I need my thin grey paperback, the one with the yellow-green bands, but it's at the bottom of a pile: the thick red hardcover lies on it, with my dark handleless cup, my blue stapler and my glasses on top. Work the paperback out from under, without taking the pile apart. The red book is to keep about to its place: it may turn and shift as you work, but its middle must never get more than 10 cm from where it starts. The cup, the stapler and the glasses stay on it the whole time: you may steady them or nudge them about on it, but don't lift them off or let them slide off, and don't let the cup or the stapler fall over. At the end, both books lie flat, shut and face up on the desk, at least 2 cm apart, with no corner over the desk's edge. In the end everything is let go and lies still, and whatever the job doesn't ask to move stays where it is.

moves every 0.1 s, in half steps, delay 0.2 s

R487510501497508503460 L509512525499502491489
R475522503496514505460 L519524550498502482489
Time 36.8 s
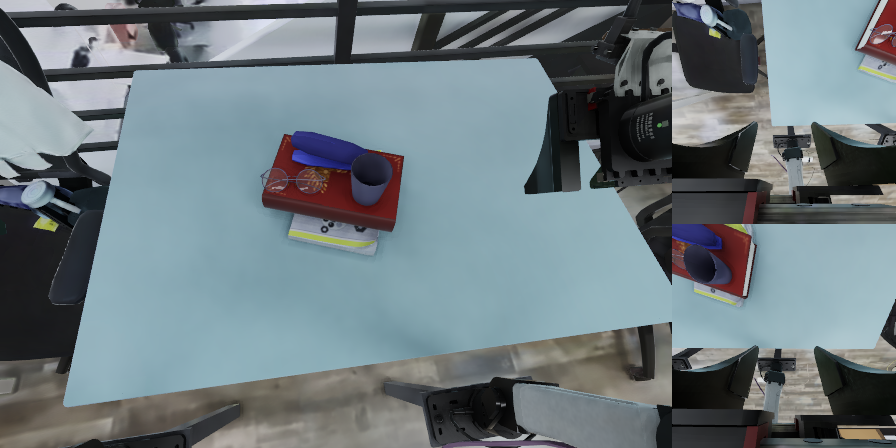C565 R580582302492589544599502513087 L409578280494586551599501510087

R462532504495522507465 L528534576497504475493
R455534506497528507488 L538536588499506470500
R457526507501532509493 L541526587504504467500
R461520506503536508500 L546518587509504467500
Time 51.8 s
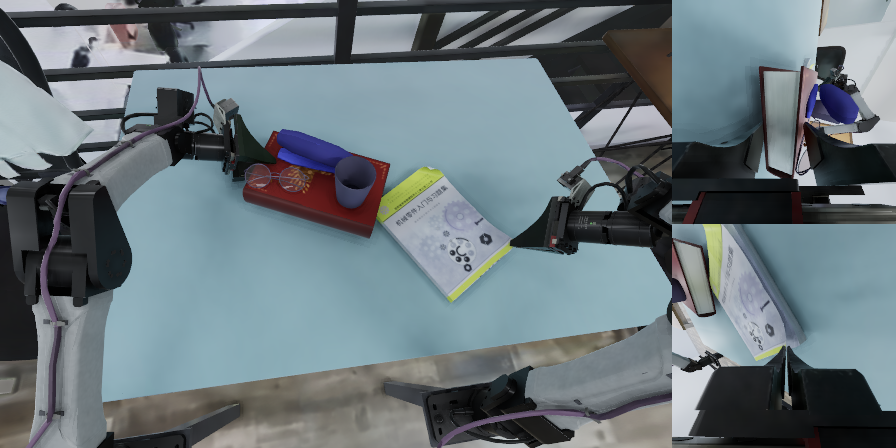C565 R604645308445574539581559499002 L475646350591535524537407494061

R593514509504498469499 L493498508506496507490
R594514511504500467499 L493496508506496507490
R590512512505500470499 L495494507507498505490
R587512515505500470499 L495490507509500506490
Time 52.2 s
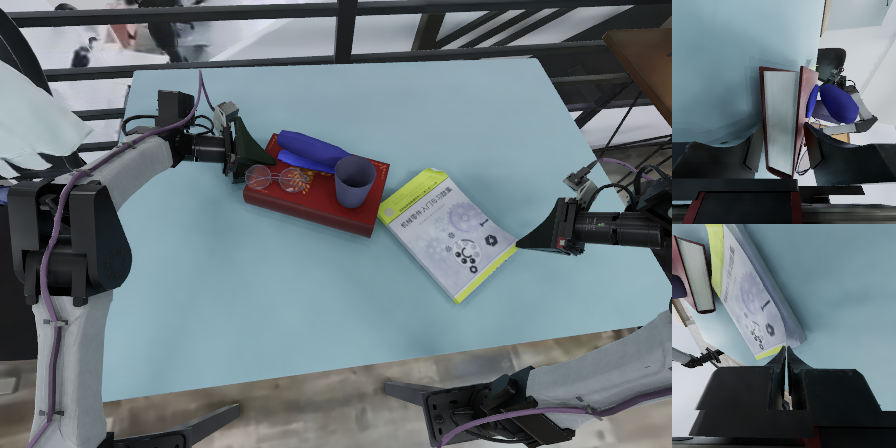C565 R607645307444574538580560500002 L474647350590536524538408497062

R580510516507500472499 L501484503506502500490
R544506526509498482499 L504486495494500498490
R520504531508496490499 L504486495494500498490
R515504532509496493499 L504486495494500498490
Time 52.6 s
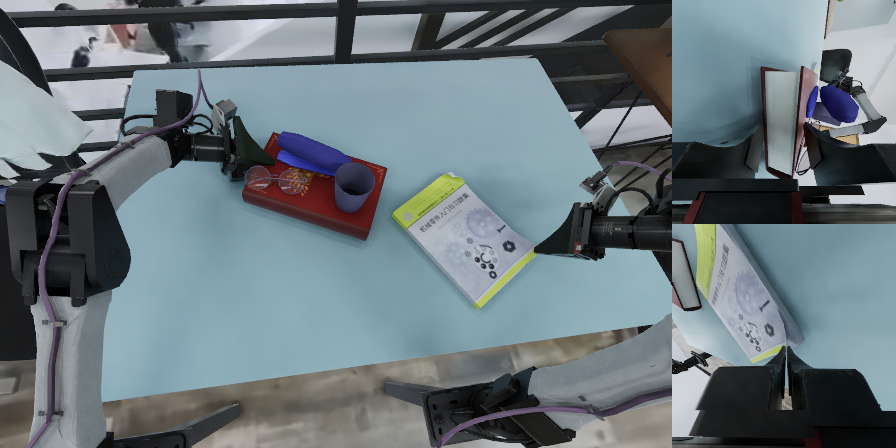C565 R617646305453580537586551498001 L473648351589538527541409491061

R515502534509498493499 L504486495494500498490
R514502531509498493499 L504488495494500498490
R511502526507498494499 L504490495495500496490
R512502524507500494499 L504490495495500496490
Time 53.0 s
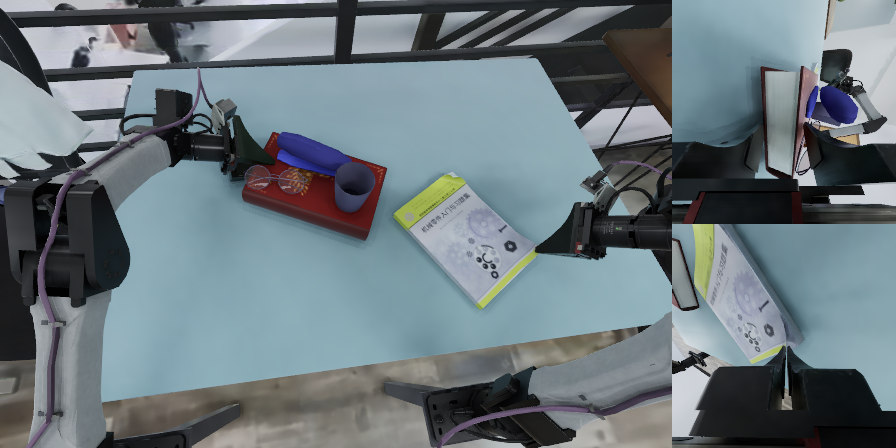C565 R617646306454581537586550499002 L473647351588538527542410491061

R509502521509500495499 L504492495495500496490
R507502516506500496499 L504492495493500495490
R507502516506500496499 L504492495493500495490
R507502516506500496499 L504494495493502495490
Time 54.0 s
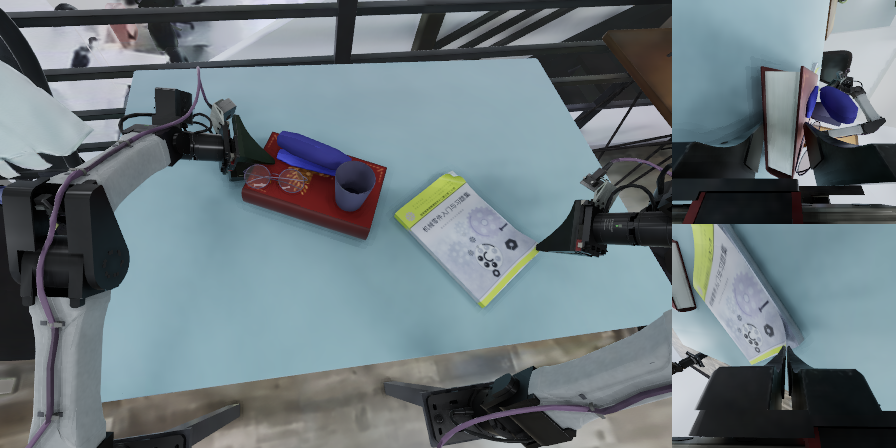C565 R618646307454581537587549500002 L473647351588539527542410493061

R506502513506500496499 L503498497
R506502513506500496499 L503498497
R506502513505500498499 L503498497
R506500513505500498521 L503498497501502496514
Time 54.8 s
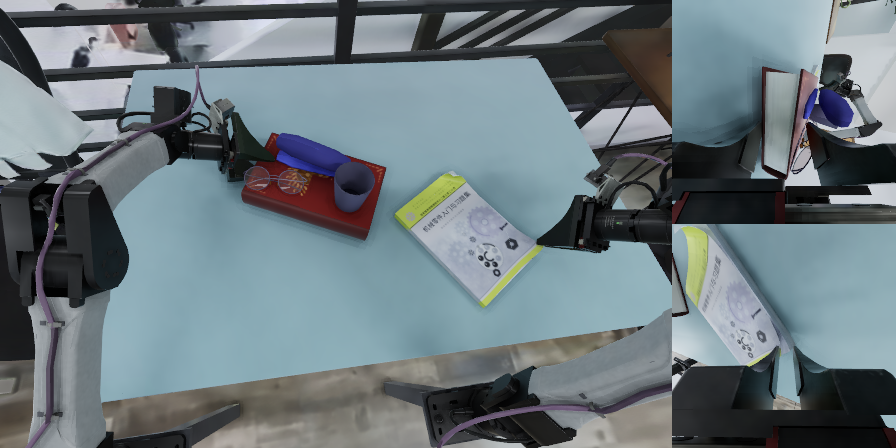C565 R622647311459581542590544502025 L472647352587541528543410497069

R488466470499500508507 L494496500513494516500
R491452462502500507505 L481496505513484516500
R495438457505500504500 L470494512514478514500
R497422454509502504500 L454484523513474510500
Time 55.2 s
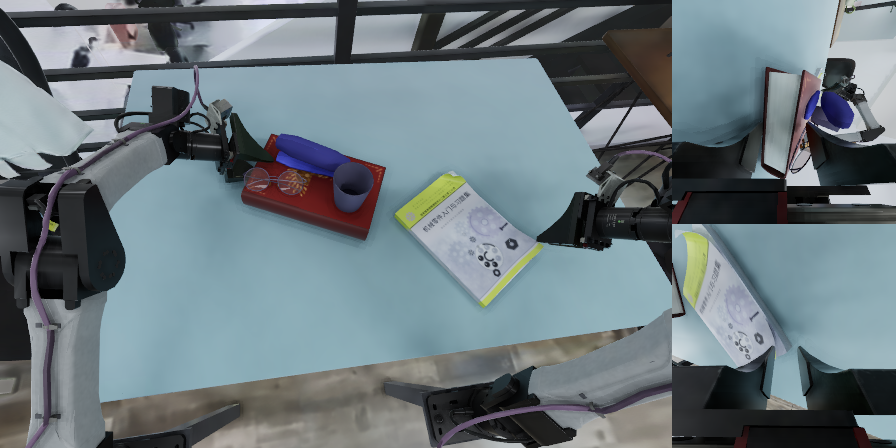C565 R623647311460581542591542504036 L471648351583546532548412500069

R492410454511502504500 L445476532512472507500
R483408455511500504500 L447484526512474513500
R476410458512498507500 L457502511503478519500
R468412462512498509500 L464498492498480523500
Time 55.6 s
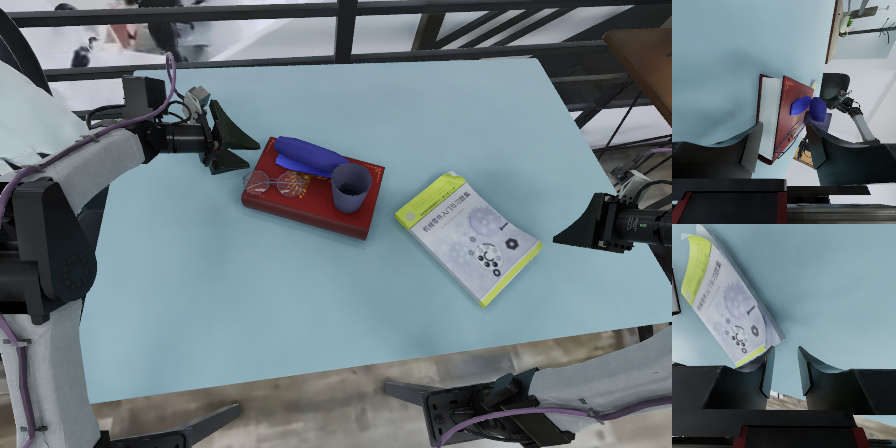C565 R629639308467581548594535506036 L462637355578543546548412501069

R466412465513498511500 L466486482497482525500
R463412468508498514500 L464472465494482526500
R460410469505498515500 L463468458492482525500
R456412470502498518500 L467476448490488520500
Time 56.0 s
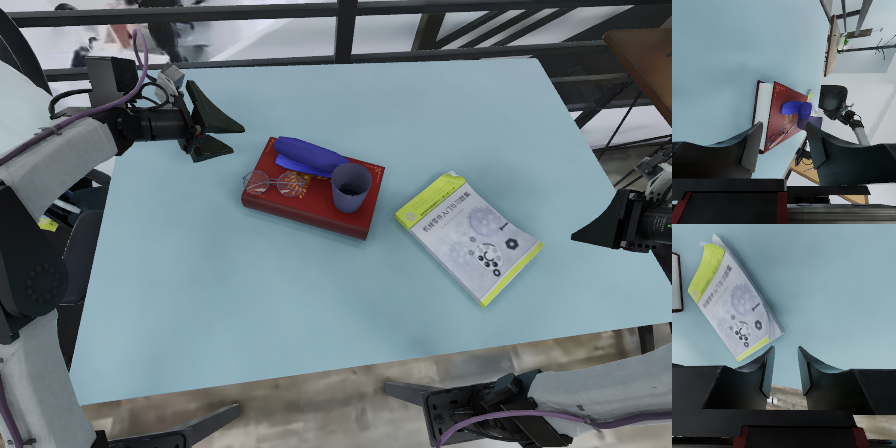C565 R631630307470579553595530509036 L457625355571546554553415503069

R450412468499500519500 L473486444487492516500
R449432467498500521500 L483524457483496515500
R449450465496500520500 L492556471482498514500
R449464465496500520500 L498578484484500513500
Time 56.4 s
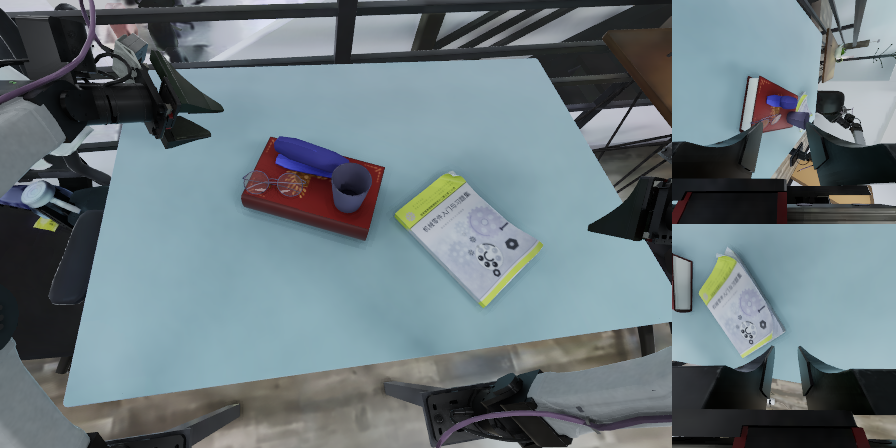C565 R631622308471578555595529510036 L452608349566546559555416504069

R452468468496500520500 L500582489486502514500
R455468472499500519500 L498578493489502513500
R457468472500500517500 L498578493489502513500
R461470474499502514500 L500572494491502512500
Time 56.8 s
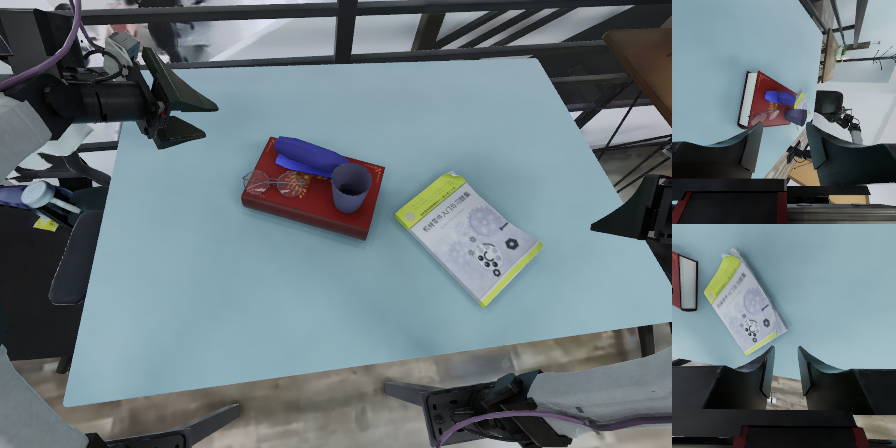C565 R630621307469578554595531510036 L452609347566548558555417507069

R468480477497502514500 L501560498492502510500
R475494482495500513500 L501544503495502507500
R482506486493500512500 L501528503
R491508490495500507500 L504516501
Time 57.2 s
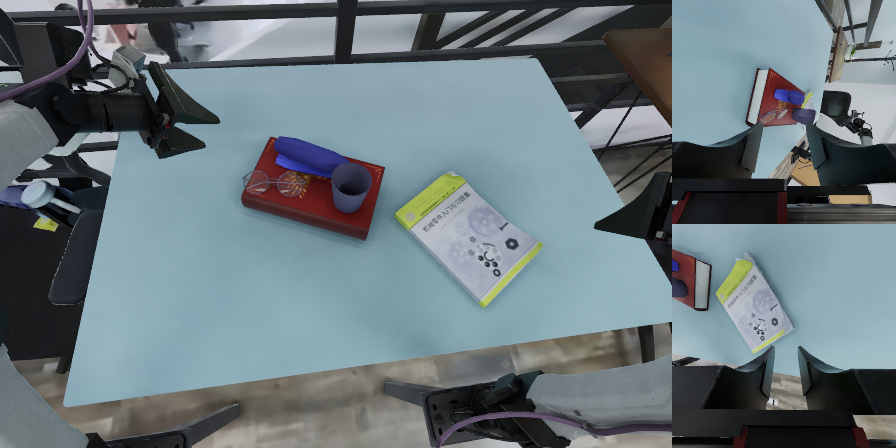C565 R626616305466576555593534510036 L451616346563553556560420509069

R497508497 L506504500
R501508498 L506500500
R500508500 L506500500
R502508501
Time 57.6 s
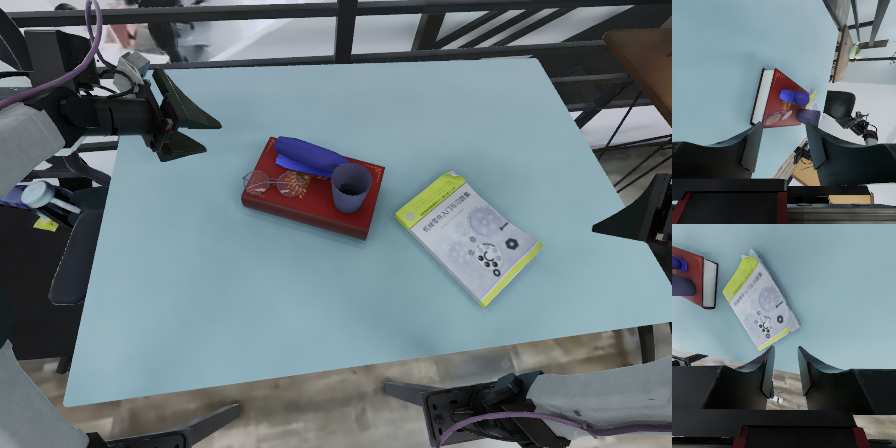C565 R625616304464576554593537510036 L451618346563554556560421509069

R502508501
R502508501
R500508500
R500508500
R500508500
R502508501
R502506501
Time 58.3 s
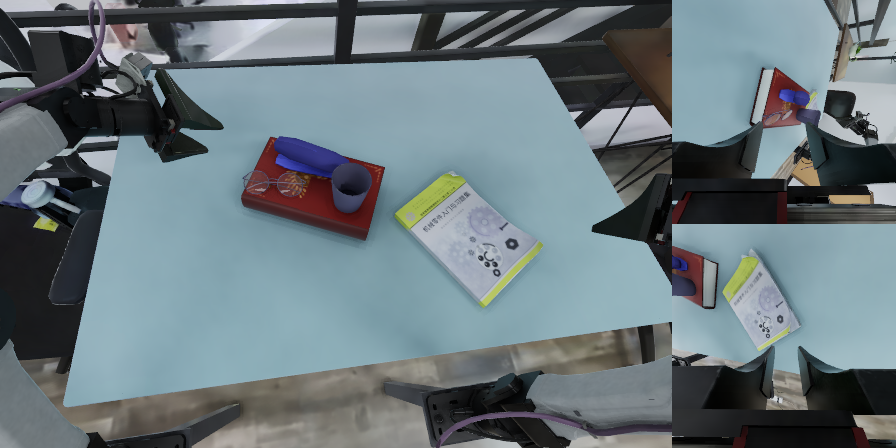C565 R625616304464576554592537510036 L451618346563555555560421510069

R502504501
R502504501
R504504501
R504502501
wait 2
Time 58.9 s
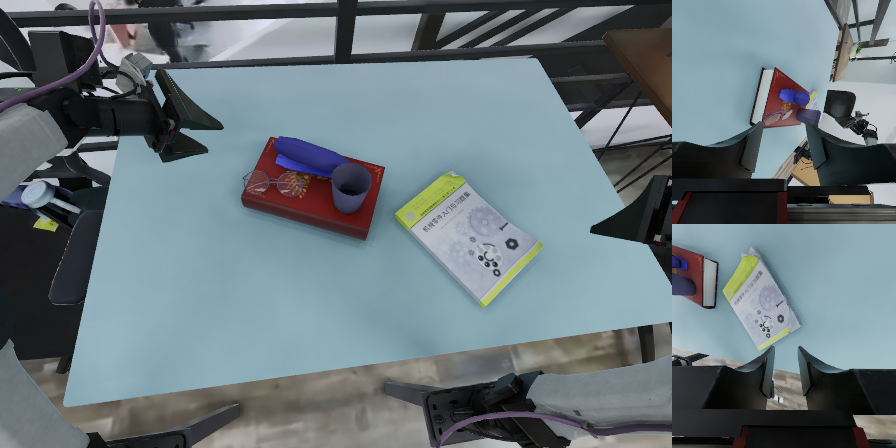C565 R625617304463576554592538509036 L451618346563555555560421510069

hold
hold
hold
hold
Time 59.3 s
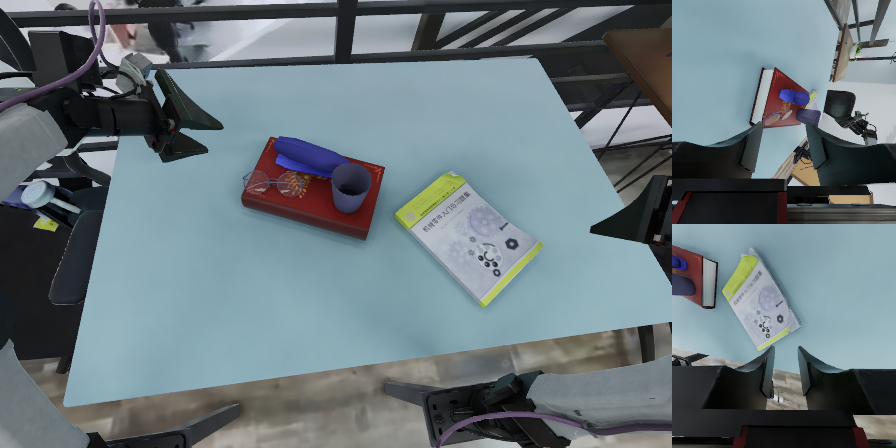C565 R625617304464576554592537510036 L451618346563555555560421510069

hold
hold
hold
hold
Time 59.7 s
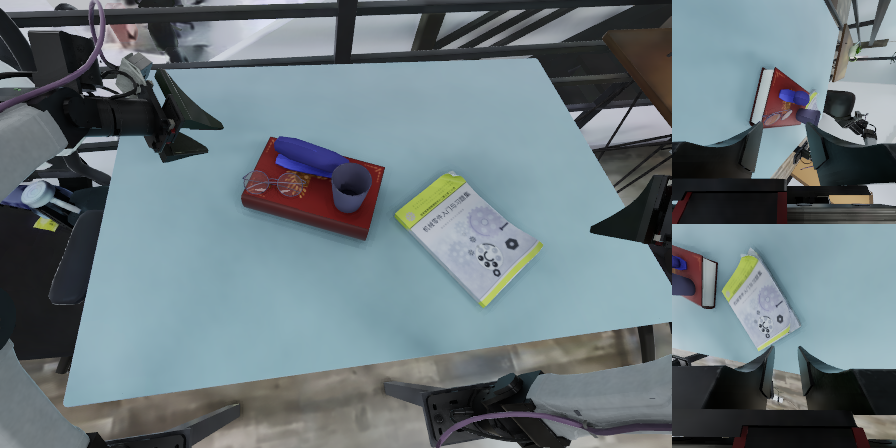C565 R625617304464576554592537510036 L451618346563555555560421510069

hold
hold
hold
hold
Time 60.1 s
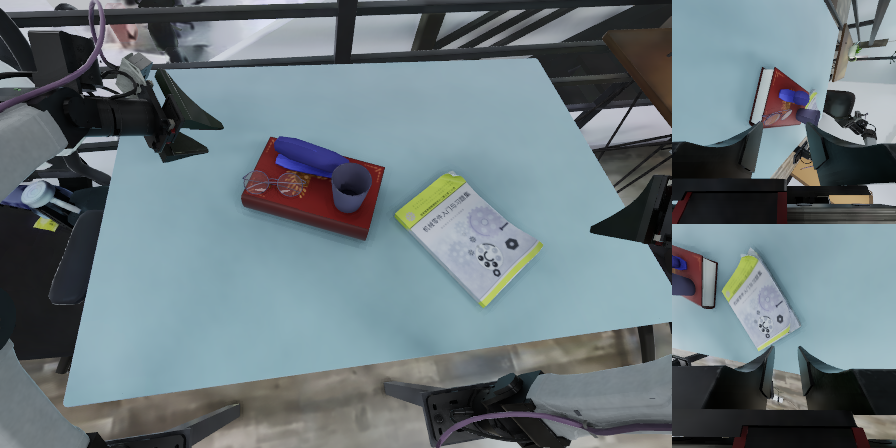C565 R625617304464576554592537510036 L451618346563554555560421510069

done
